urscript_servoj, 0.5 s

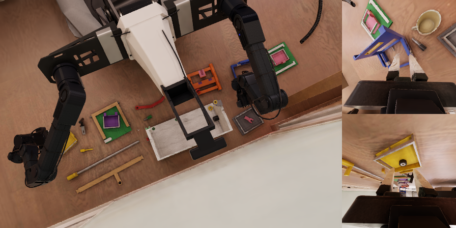R joints -52 158 -73 -14 71 43, 15 -571 58, 8 48 -87, -98 18 1, 44. L joints -8 119 -28 -60 40 -55, 167 376 94, 1 54 -84, 71 -59 -38, 20. Camera 328 -115 1494, -13 6 -99, 42 91 0
servoj([-0.9085, 2.7502, -1.2757, -0.2362, 1.2305, 0.7553]) # right
rq_move(144) # right
servoj([-0.1385, 2.0737, -0.4918, -1.0467, 0.6975, -0.9642]) # left
rq_move(204) # left

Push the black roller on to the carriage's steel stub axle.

servoj([-0.0572, 1.9938, -0.4344, -1.0106, 0.4182, -0.6346]) # left
rq_move(205) # left
